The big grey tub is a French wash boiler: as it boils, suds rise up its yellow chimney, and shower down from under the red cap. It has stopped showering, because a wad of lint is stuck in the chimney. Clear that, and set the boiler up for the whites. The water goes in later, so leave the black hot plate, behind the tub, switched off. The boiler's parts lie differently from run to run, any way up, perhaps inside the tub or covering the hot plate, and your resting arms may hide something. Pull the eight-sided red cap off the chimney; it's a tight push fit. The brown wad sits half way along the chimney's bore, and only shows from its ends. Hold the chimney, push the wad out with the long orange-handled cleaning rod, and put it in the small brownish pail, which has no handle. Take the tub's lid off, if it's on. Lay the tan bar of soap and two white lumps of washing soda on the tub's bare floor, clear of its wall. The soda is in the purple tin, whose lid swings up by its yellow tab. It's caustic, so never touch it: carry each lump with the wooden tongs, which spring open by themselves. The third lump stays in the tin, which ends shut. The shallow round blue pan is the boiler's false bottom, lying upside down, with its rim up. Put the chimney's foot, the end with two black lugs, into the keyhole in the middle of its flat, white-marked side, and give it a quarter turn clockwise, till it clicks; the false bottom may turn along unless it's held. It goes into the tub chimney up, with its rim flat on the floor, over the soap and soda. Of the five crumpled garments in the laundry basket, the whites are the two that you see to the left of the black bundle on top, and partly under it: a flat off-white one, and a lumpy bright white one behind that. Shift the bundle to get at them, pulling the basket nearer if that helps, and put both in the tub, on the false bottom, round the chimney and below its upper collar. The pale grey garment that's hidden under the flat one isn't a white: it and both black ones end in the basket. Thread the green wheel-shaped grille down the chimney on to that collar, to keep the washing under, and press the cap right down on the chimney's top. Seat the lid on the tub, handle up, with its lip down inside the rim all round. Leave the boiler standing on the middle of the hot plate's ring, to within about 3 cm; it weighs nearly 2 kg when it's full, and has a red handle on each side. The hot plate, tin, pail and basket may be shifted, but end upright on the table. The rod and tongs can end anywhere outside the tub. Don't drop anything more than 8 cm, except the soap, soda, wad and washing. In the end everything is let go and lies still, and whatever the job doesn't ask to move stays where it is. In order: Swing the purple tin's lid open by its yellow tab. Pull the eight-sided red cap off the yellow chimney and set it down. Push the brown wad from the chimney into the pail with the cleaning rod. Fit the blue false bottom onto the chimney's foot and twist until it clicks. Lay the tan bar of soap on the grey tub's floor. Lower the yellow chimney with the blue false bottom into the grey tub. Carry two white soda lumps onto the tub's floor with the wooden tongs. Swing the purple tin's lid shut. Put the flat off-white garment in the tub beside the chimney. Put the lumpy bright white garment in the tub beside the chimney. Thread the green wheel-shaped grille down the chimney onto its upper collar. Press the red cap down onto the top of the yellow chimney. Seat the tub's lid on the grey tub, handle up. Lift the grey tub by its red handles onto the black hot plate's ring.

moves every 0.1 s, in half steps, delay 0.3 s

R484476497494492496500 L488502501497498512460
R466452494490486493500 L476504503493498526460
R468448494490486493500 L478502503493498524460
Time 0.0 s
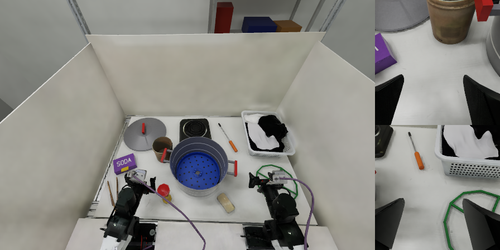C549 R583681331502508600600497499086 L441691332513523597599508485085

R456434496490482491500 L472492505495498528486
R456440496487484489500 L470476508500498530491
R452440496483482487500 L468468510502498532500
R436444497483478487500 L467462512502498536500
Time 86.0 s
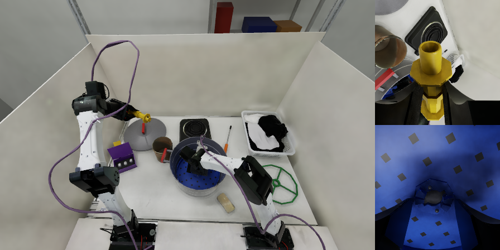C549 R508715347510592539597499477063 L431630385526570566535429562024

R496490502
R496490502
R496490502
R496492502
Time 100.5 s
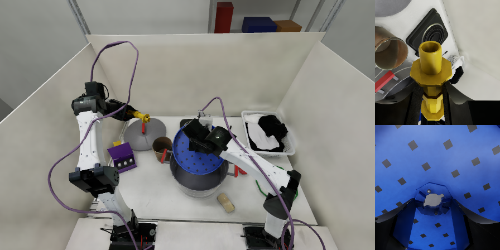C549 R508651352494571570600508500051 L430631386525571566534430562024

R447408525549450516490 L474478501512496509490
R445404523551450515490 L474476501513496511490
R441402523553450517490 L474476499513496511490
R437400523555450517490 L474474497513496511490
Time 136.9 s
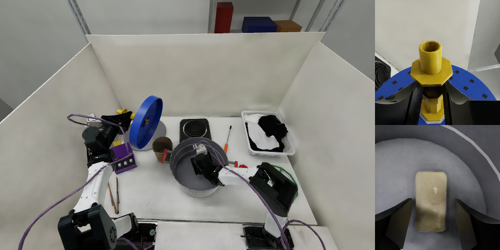C549 R513711356481565574594490533062 L427623378520490597517402487024

hold
hold
R502470500 L518500493509508512490
R502444500 L537498488515514523490
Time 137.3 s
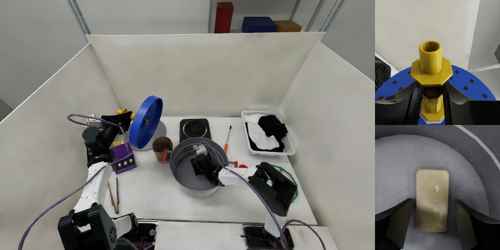C549 R513712356480565573594491534062 L427623378520490597517402487024

R502414500 L551496483522520531490
R498382504 L557498479526522535490
R492376508506500506500 L551498479524522531490
R496378506504500504488 L549498477526520533490
R504392498500500500488 L549496475528520535490
R506410494498500496491 L545500478526516531490
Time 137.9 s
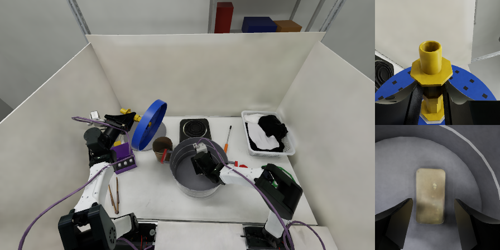C549 R513705355480566572593491534062 L433623376530486594526406478024

R512402493 L547502474526518531490
R518394491498498498500 L547502472528518533490
R520402491 L541500474523516529490
R529396488496494500500 L543498472525516529490
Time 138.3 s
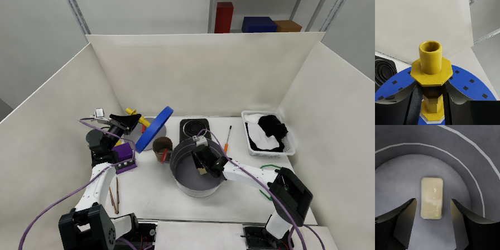C549 R512692357479565573594491534050 L440622373542480589536414464024

R541400484494492498500 L545498470528516531490
R543410480494490498500 L541500470525514527490
R551408475494486498500 L540500468525514529490
R554410467492480500500 L540500466527514529490
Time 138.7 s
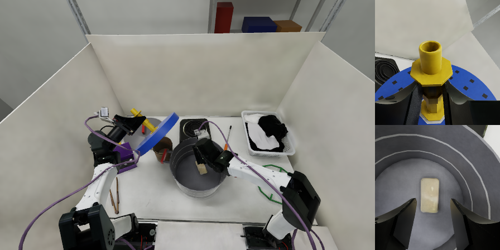C549 R514680357478566572594493535050 L446621370552477582543424451024

R554414467492480500500 L538498466527512527490
R558412461492474502500 L542498464527514529490
R558414453494468502500 L544498462529516529490
R552426453494468502500 L540500466525514527490
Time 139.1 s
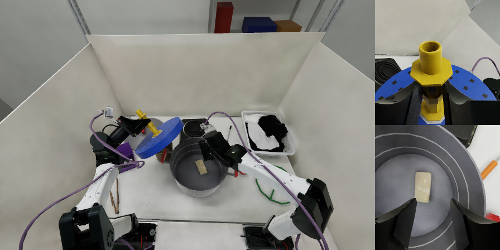C549 R521670355475568569592494539050 L452621366562475574547435439024

R545422448496460504500 L548500465529516529490
R539418444498452506500 L556500463532518532490
R529418444502446506500 L570504462534524534490
R519416445506442508500 L576506462536526536490
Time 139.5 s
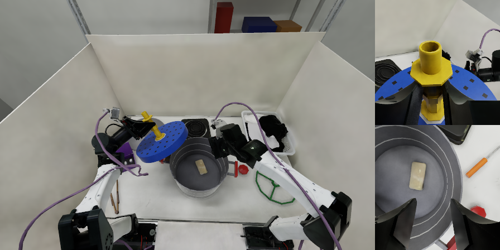C549 R531661352467569564588498547050 L458620361572475565547449428024

R499422450510442507500 L581512470534526534490
R488428455512442507500 L583514478532526532490
R484444461510454505500 L564510489525518525490
R480444467510456505500 L562522497523518523490
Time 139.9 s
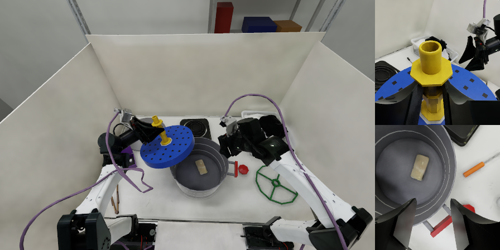C549 R536651348453568557577500563050 L470622355584479549541468415024

R475442471510458505500 L564536501519516523490
R475442477512460505500 L568540503519518523490
R467448480510462501500 L574544496519520521490
R463456480506462500500 L574542494521520521490
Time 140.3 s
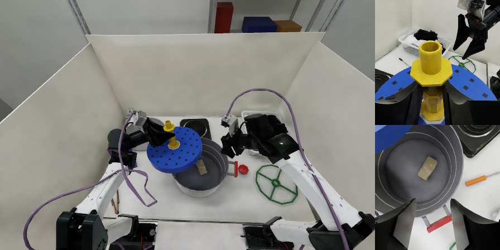C549 R535644345441564549563498578050 L481624350593483534531484406024

R457454480506462498500 L574546494523520519490
R467464480504470500500 L552532497519512515490
R462468468502470498500 L550532493521512513490
R460470464500472496500 L546528494521512513490
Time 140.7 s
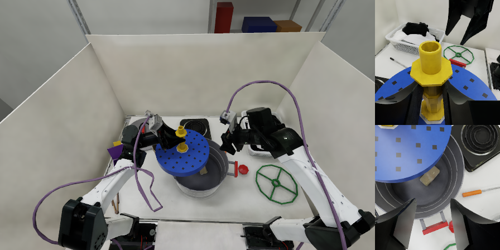C549 R531637345433560544551494586050 L493631348597490520520493402024

R456464464500472496500 L550528491521514511490
R460468468500474496500 L550530491517514511490
R472480467498480496500 L536522496514510509490
R478484467498482496500 L528514499514506507490
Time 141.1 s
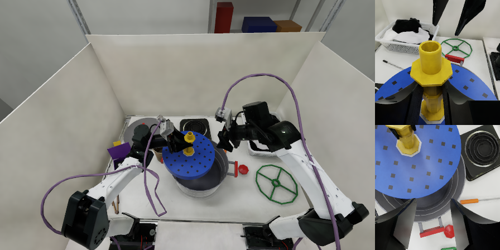C549 R526632345429560538541491591050 L501637346599495511511501401024

R480486467496484496500 L522506499516506505490
R482484469498486496500 L522504499514506503490
R482486471498488496500 L520504499512504503490
R486488469496488496500 L520506499512504503490
